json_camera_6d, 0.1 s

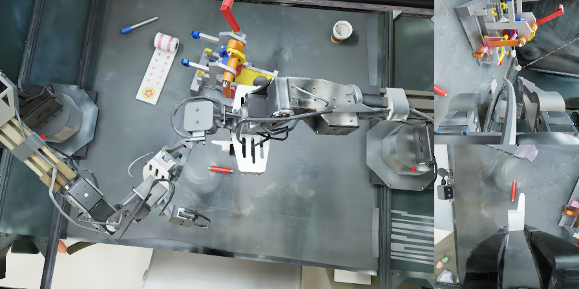R 37 3 653, -25 29 93, 1 -95 30, 17. L -62 2 716, 62 -61 50, 25 -45 -86, 28. Camera 919, 1 -19 -98
{"right": {"position": [0.037, 0.003, 0.653], "rotation": [-0.969, -0.081, -0.232, 0.008, -0.954, 0.299], "gripper": 0.017}, "left": {"position": [-0.062, 0.002, 0.716], "rotation": [-0.742, -0.659, 0.125, 0.251, -0.446, -0.859], "gripper": 0.028}}

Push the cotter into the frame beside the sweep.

{"right": {"position": [0.060, 0.001, 0.652], "rotation": [-0.990, -0.103, -0.095, 0.085, -0.980, 0.180], "gripper": 0.000}, "left": {"position": [-0.032, 0.014, 0.707], "rotation": [-0.687, -0.718, 0.113, 0.162, -0.303, -0.939], "gripper": 0.027}}
